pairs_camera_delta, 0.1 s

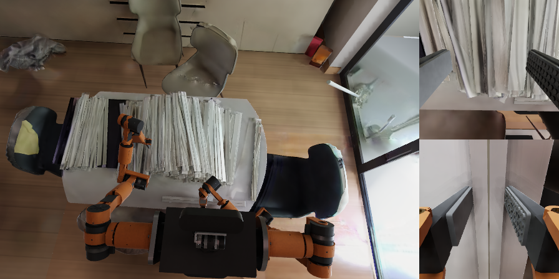R -36 370 1409, -2 37 93, -6 93 -37, 34. L -379 39 1311, -1 39 92, 100 5 -1, 73. Camera 1463, 2 -38 -93

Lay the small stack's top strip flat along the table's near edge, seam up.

R: position x=+1 y=-2 z=+0 rotation rx=+0.1 ry=+0.0 rz=+0.0 grip=+14 | L: position x=+0 y=+0 z=+0 rotation rx=+0.1 ry=+0.0 rz=+0.1
